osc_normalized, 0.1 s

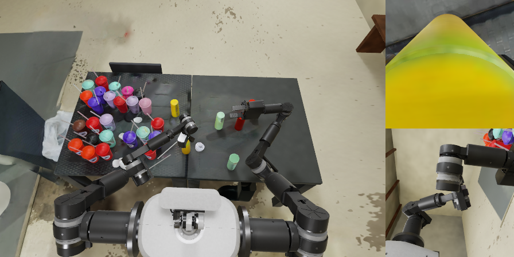R 587 -197 415, -13 99 -3, 15 -1 -99, 80. L 548 53 120, -1 0 -100, -95 32 1, 52. Camera -89 -12 1413, 50 2 -87, 5 -100 1

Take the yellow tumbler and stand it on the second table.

[0.000, 0.000, 0.000, 0.000, 0.000, 0.000, -1.00, 0.002, -0.005, 0.006, 0.001, -0.018, 0.000, 0.71]
